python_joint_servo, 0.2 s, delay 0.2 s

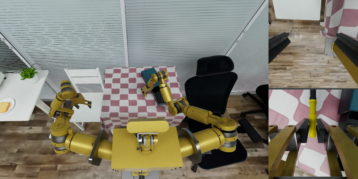R joints -42 108 89 -72 -13 106 -4, 509 -56 88, 23 11 -97, 46 -89 1, 15. L joints 33 49 -63 -114 -77 135 -69, 356 483 127, 2 -2 -100, 1 -100 2, 91. Camera -175 49 1240, 54 0 -84, -2 -100 -1
right.servo_j([-0.734, 1.883, 1.546, -1.249, -0.233, 1.854, -0.075])
right.gripper.move(0.015)
left.servo_j([0.577, 0.862, -1.105, -1.990, -1.347, 2.354, -1.213])
left.gripper.move(0.091)

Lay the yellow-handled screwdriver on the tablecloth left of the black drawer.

right.servo_j([-0.698, 1.950, 1.544, -1.028, -0.224, 1.686, -0.131])
right.gripper.move(0.000)
